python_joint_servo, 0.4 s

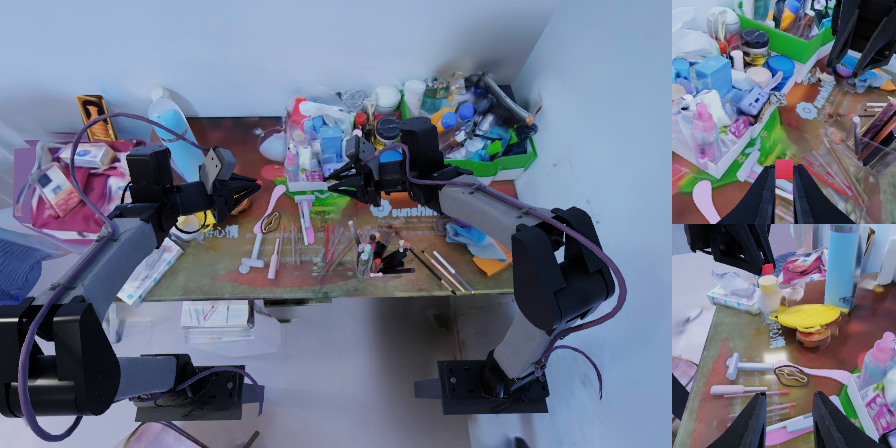R joints 24 107 69 5 -58 -24, 367 6 203, 6 95 -29, 99 -9 -9, 23. L joints 0 84 50 -7 58 25, 356 170 215, 41 -84 -35, -86 -49 17, 8. Camera -23 13 854, 42 -1 -91, -2 -100 0
right.servo_j([0.413, 1.871, 1.201, 0.089, -1.018, -0.415])
right.gripper.move(0.023)
left.servo_j([0.006, 1.474, 0.880, -0.115, 1.008, 0.443])
left.gripper.move(0.008)

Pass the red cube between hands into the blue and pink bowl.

right.servo_j([0.460, 1.971, 1.221, 0.352, -1.080, -0.329])
left.servo_j([-0.080, 1.699, 1.081, -0.167, 1.251, 0.688])
left.gripper.move(0.000)
